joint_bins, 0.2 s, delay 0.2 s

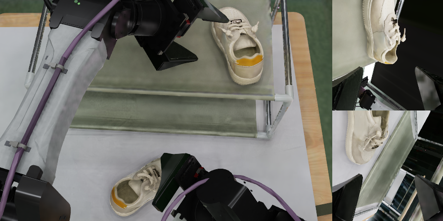R joints 53 65 28 1 -4 -90, 224 26 120, 43 69 -59, 36 47 81, 87. L joints -16 108 107 -46 35 -58, 414 -17 284, 38 -71 -59, 27 -52 81, 86. Camera 2 28 864, 43 2 -90, 1 -100 -2

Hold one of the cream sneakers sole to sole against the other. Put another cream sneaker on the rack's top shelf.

122 125 145 110 132 151 254 134 117 116 123 133 150 255
